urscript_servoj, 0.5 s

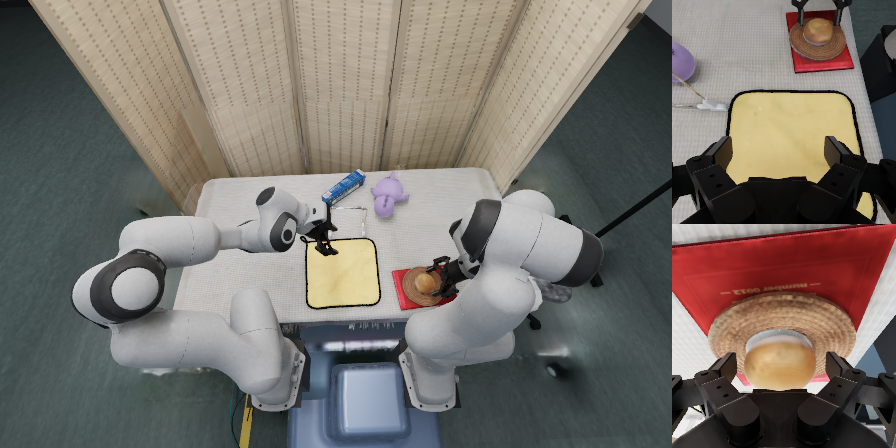R joints -3 4 -25 -163 48 136 -30, 258 -299 40, -2 58 -82, -100 -4 0, 85. L joints 105 41 -112 -164 7 154 27, 352 55 194, 2 -57 -82, -100 -3 0, 85. Camera -172 40 1135, 53 1 -85, 0 -100 -1
servoj([-0.0452, 0.0637, -0.4383, -2.8504, 0.8432, 2.3684, -0.5154]) # right
rq_move(0) # right
servoj([1.8395, 0.7152, -1.9630, -2.8641, 0.1214, 2.6917, 0.4637]) # left
rq_move(1) # left

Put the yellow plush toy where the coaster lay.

servoj([-0.0478, -0.1359, -0.4086, -2.8038, 0.5525, 2.2877, -0.2815]) # right
servoj([1.8382, 0.7145, -1.9630, -2.8625, 0.1215, 2.6917, 0.4637]) # left
